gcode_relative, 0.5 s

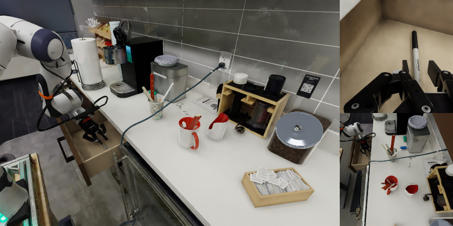R 389 202 68, 29 -78 -56, -93 -36 1, 34. Camera 245 -581 722, 52 65 -55, 78 -62 1

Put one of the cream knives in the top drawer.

G91 G1 X-0.7 Y0.3 Z2.4 A0.1 B-0.2 C0.1 S33.9
